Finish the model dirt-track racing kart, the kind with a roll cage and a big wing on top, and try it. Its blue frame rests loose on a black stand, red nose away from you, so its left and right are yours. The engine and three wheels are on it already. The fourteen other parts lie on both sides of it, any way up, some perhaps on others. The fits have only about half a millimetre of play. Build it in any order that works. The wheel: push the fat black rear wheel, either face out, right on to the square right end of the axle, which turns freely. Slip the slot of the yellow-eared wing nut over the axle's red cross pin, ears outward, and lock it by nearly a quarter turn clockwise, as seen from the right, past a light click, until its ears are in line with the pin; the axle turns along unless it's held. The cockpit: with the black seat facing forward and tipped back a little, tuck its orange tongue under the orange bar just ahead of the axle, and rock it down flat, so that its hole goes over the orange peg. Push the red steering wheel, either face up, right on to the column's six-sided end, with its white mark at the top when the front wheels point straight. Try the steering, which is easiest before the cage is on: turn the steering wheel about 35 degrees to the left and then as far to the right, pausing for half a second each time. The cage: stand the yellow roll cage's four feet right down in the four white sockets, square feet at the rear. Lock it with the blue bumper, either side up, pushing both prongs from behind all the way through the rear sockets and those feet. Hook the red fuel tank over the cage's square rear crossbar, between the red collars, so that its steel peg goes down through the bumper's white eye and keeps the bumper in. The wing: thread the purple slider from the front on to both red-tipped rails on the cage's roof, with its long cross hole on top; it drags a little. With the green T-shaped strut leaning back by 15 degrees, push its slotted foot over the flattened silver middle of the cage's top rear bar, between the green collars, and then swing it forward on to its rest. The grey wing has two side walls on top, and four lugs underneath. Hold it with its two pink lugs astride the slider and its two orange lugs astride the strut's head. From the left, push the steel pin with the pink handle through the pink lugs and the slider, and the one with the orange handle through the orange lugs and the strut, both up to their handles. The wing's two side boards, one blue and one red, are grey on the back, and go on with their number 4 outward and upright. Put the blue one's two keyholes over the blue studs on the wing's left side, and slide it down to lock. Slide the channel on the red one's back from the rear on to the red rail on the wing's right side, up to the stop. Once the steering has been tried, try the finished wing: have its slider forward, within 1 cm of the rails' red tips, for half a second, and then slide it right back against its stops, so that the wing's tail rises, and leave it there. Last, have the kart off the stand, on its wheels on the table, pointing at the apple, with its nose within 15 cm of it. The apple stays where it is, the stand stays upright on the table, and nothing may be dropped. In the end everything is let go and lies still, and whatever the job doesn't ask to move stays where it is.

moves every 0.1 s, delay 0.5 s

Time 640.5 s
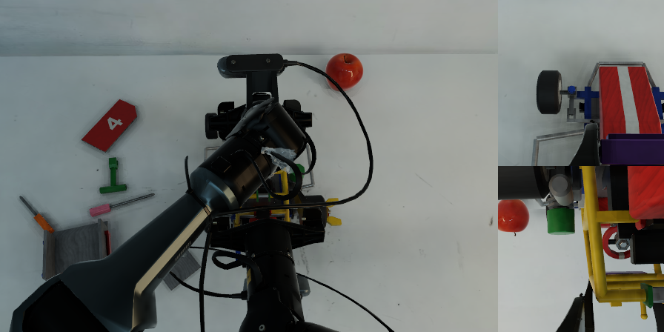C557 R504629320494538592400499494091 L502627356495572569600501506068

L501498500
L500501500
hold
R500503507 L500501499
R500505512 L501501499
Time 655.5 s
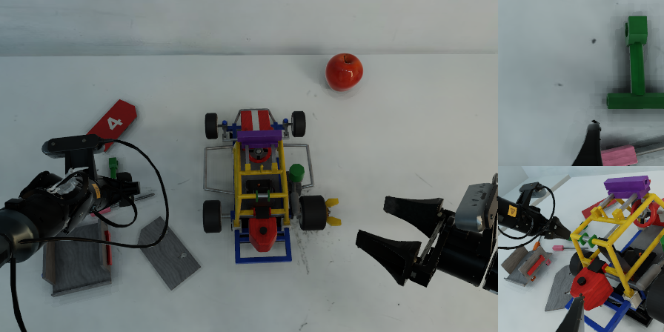C557 R541624308419526552558542570091 L435659338491585553599501515066

L498508509
L499507507
L499505505
L499505505
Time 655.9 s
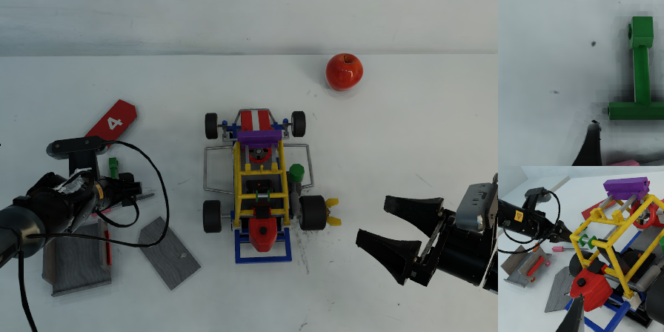C557 R541623308419526552558542570091 L435663340492584553599500516066

L499505505
L498505506
L499503504
L499501502
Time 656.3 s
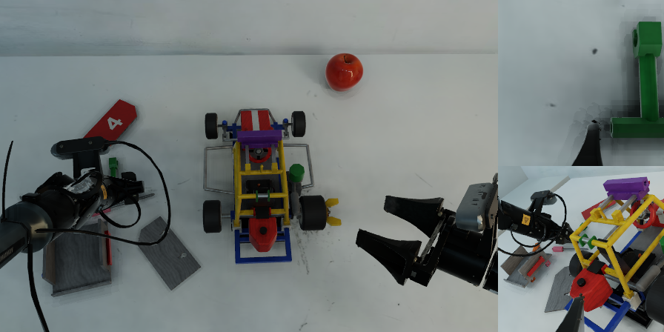C557 R541623308419526552558542570091 L435666343492584554599499516066

hold
hold
L499499501501500500460
L499500501501500500460
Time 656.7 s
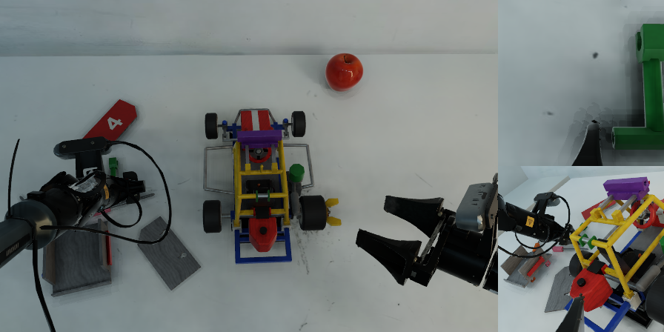C557 R541623308419526552558542570091 L435668344492584554599499516066

L499500500501500500460
L500500499500500500460
L500501498500500500460
L500501498499500500460
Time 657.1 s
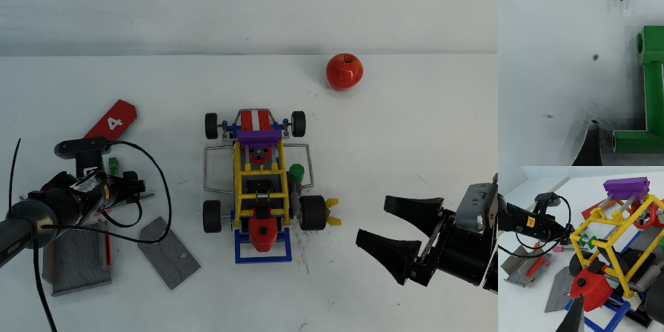C557 R541623308419526552558542570091 L434668345492584554599499516058

L500501498
hold
hold
hold
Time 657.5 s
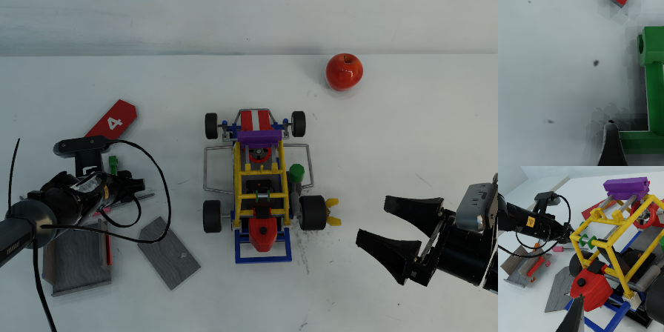C557 R541623308419526552558542570091 L434668345492583555599499516048

L499489500
L499478500501500501490
L504467499500506506490
L508460498500512510490
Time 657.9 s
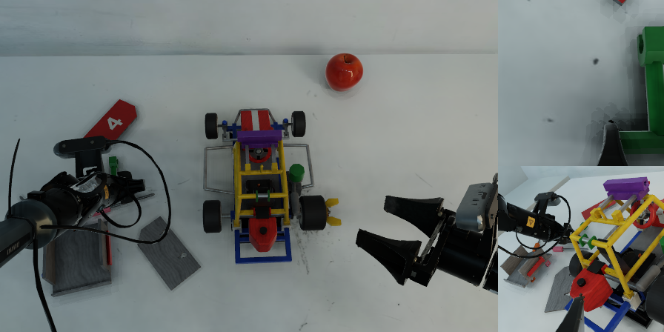C557 R541623308419526552558542570091 L434668345492583555599499516048

L512463496499517514490
R500499500 L516470494498520515490
L517475494497520516490
L517476494497520516490
